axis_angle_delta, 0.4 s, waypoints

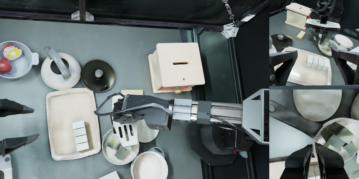R 38 -109 42, -16 -3 -99, -98 -13 17, 2. L 50 120 177, 14 -94 -30, -93 -23 28, 62. Camera 1 -1 774, 21 -22 -95, -5 -97 22

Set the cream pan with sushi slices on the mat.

right position: -0.2 0.0 -1.3; rotation: 0.21 0.18 0.96 0.3; gripper: 0.0
left position: 0.0 0.0 0.0; rotation: -0.87 -0.43 -0.25 0.1
